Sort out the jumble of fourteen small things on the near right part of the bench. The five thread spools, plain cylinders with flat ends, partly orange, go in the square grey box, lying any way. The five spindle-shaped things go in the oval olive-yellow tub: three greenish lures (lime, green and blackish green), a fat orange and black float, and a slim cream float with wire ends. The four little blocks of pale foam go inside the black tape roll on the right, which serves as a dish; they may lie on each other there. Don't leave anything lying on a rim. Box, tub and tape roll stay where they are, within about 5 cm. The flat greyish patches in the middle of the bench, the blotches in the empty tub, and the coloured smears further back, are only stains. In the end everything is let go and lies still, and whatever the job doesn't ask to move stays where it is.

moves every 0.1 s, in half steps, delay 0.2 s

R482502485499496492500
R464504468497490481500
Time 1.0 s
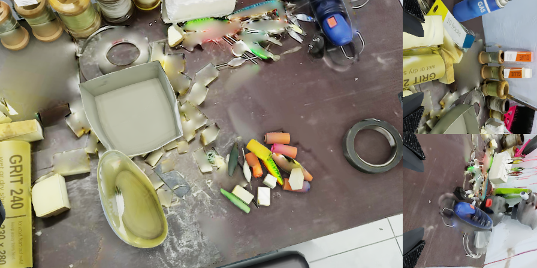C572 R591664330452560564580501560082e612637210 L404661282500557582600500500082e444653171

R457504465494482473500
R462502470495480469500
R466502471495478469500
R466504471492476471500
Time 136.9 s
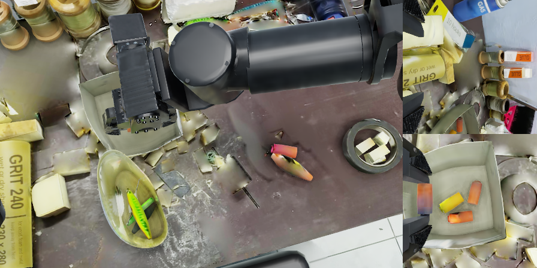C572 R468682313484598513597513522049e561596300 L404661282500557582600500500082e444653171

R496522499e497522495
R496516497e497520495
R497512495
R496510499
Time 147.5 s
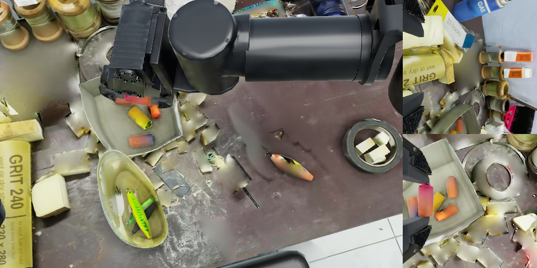C572 R466676324485598512598517487050e560599299 L404661282500557582600500500082e444653171

R488532502
R491524505
R495524503500502502490
R498522502
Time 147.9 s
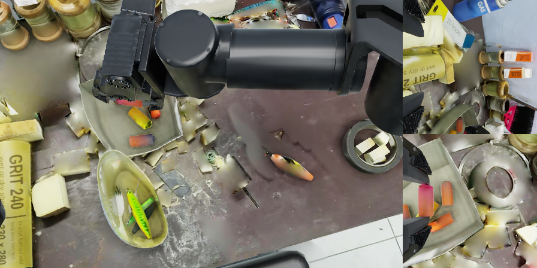C572 R463683326484598513598517487050e555603298 L404661282500557582600500500082e444653171

R500516500
R500512500
R500514502
R500514502
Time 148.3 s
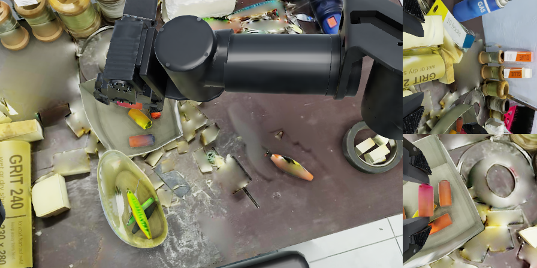C572 R463686325484598512597518487050e555605297 L404661282500557582600500500082e444653171

R500514500
R500514500
R500510500
R500504500
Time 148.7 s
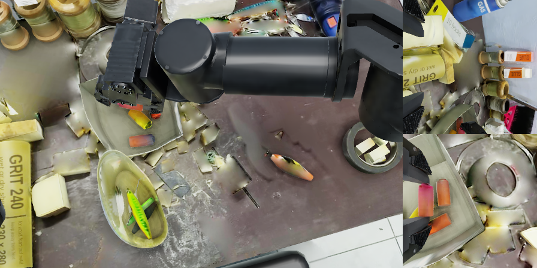C572 R463688326484598513597518486050e554606297 L404661282500557582600500500082e444653171

hold
hold
R500502500502498500514
R500502500502498500511
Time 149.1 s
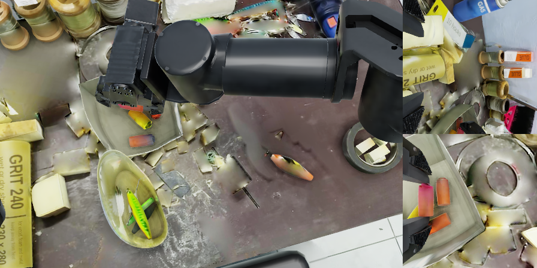C572 R463688326484598512597518486050e554606297 L404661282500557582600500500082e444653171

R500502498500500500509
hold
hold
hold
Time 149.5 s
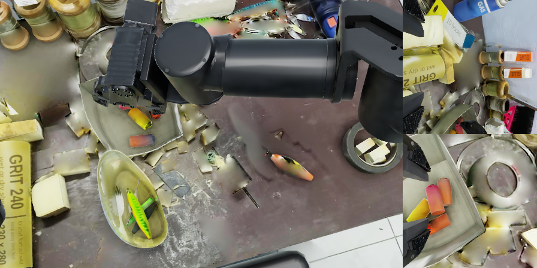C572 R463688326484598513598518487060e554606297 L404661282500557582600500500082e444653171

hold
R506470499498496498500
R510438498499492496500
R525426496501484494500
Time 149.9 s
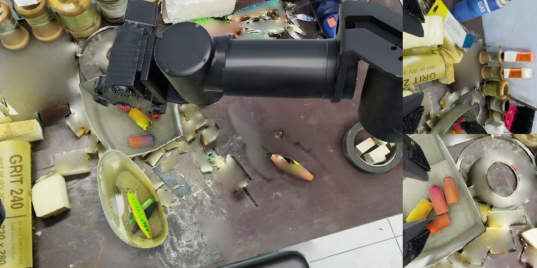C572 R464688325485598512598516488060e555604297 L404661282500557582600500500082e444653171

R541434486499476490500
R556462480496472487500
R558480480496472487500
R564496479496472487500
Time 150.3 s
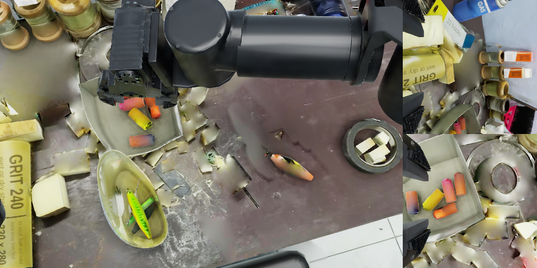C572 R471676322490599508599510503060e560599299 L404661282500557582600500500082e444653171

R564500477496472487500
R566500477494472487495
R566500477494472487495
R566500479494472489494
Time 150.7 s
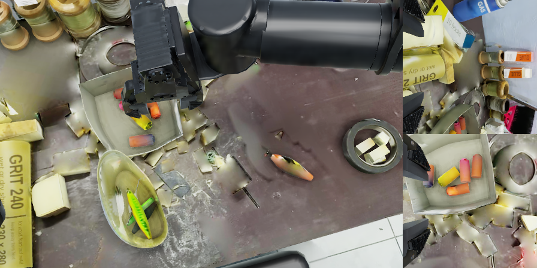C572 R484675317498600503597501522059e566595300 L404661282500557582600500500082e444653171

R564500477494470489500
R566500477492472489500
R564502477492472489500e514466502
R566502479492472489500e512460504
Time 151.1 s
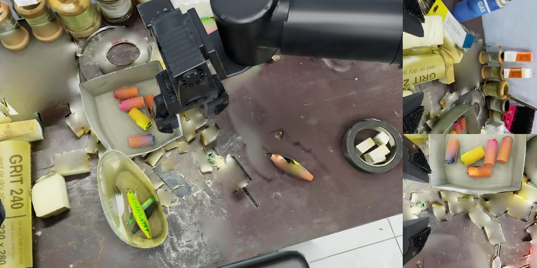C572 R499676311507600497590495544054e571592300 L404661282500557582600500500082e444653171

R569500482492472489500
R568504480489472490494
R566504477489472490494
R566504479489474490493e504466501
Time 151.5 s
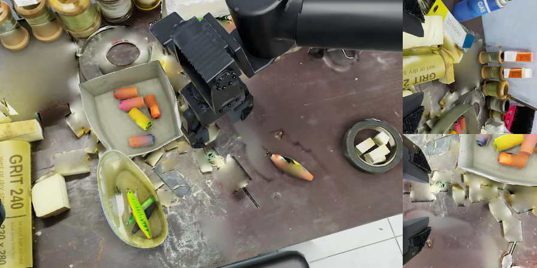C572 R510676307514599492580493560053e573587300 L404661282500557582600500500082e444653171

R566504479487474492495e500460502
R569502482489472490495
R568506480487472490500
R562506479487476492500
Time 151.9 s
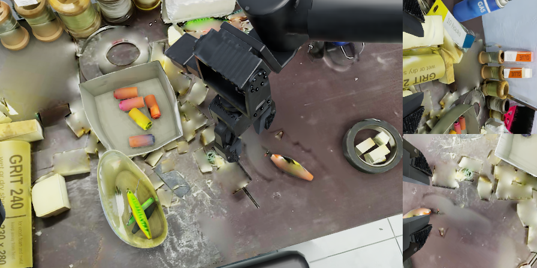C572 R524677302522597487566495575046e575584300 L404661282500557582600500500082e444653171

R553506482491482495500e506484499
R542506486492488497500e506480499
R534502491496492497500
R529504492498494498500
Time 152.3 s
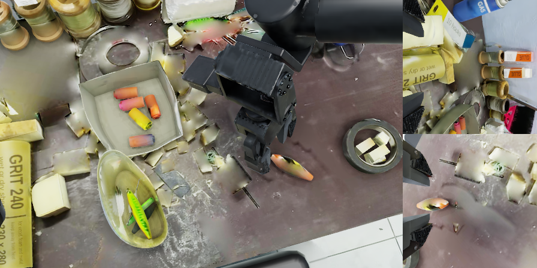C572 R534678298528595483555499584045e577583300 L404661282500557582600500500082e444653171

R524502489
R520502491496496499500
R515502496e500484500
R508502497e498480500
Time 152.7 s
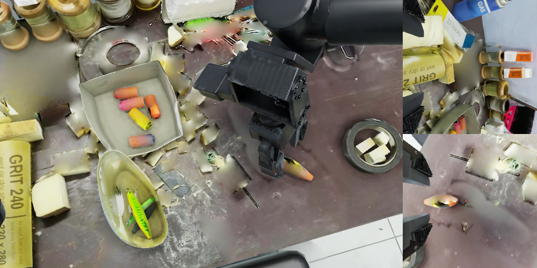C572 R539679296529594482552500586045e579581299 L404661282500557582600500500082e444653171

R510500499
R513502496
R513502496
R510502498
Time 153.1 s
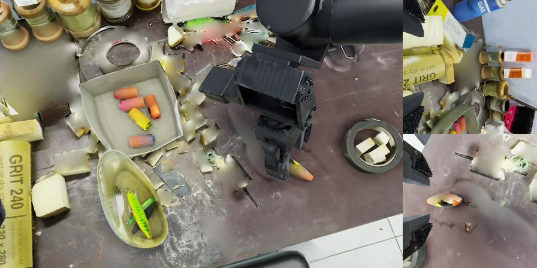C572 R541680295529594482552500586045e579580299 L404661282500557582600500500082e444653171

R506502499
Re496490501
Re496490501
hold
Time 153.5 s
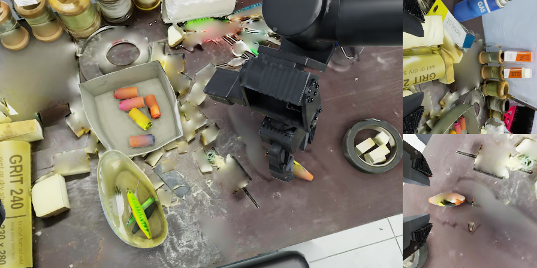C572 R542680295529594482552500585045e581580299 L404661282500557582600500500082e444653171

hold
hold
R491520505500498500500
R482540510500496500500
R485548504
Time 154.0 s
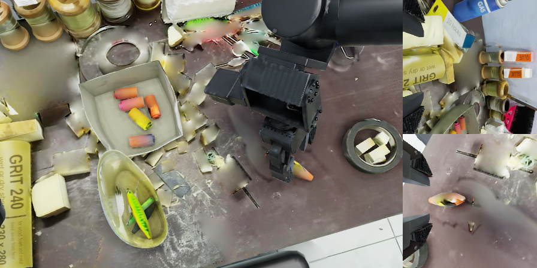C572 R542681296529594483551499586045e579581299 L404661282500557582600500500082e444653171

R492548501
R498540500
R496532497e486510502
R496524499e486502502
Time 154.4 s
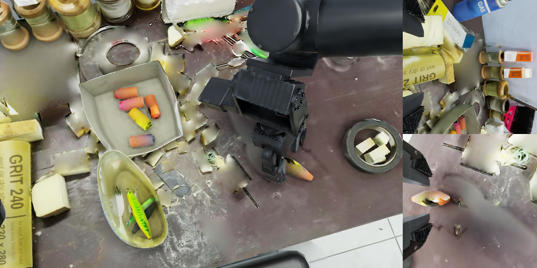C572 R541691296530594483550500587045e576586300 L404661282500557582600500500082e444653171

R500518502
R502510502500500498471
R500504500500500500471
R500500500500500500477
